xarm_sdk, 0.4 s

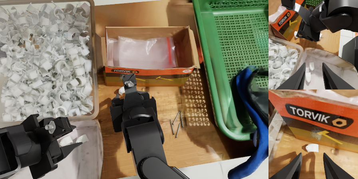R 560 -9 38, 72 8 -69, 15 -99 4, 41. L 456 116 136, 24 -71 -67, -95 -32 0, 32. Camera 373 56 709, 29 -12 -95, -10 -99 9
right.set_servo_cartesian([560.2, -8.6, 38.3, 176.6, -45.9, 10.8])
right.set_gripper_position(344)
left.set_servo_cartesian([456.4, 116.5, 135.9, 179.7, -48.2, -70.9])
left.set_gripper_position(271)

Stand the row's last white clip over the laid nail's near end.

right.set_servo_cartesian([561.8, -6.9, 34.8, 176.9, -45.9, 11.5])
right.set_gripper_position(341)
left.set_servo_cartesian([456.3, 116.4, 135.8, 179.7, -48.2, -71.0])
left.set_gripper_position(280)
